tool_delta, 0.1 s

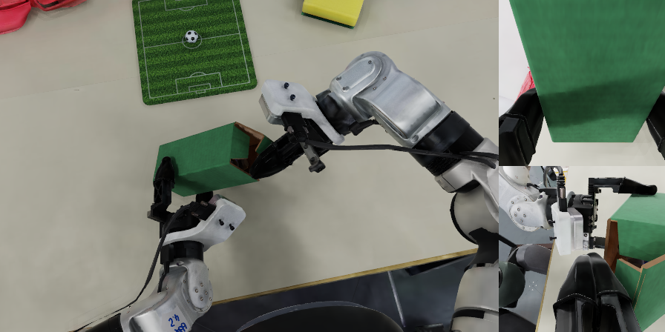R 13 524 188, -75 50 -43, -29 34 90, 0. L -90 606 213, -6 18 98, 60 80 -11, 64. Camera 672, 0 94 35, 100 0 0

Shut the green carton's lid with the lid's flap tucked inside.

R497503500499500501500 L503501499500502499459
